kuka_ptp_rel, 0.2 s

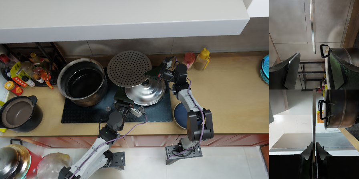R joints 2 91 59 31 -58 90, 395 -57 314, 51 86 -1, -2 0 -100, 4. L joints -41 48 31 16 -20 90, 299 91 311, 93 -36 -2, -1 2 -100, 61. Camera -127 23 1152, 46 0 -89, -11 -99 -5

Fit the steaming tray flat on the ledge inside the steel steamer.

R: GRIP(0.0)
L: PTP_REL {A1 0.63, A2 1.42, A3 1.79, A4 -0.62, A5 0.63, A6 -0.02}
L: GRIP(76.1)
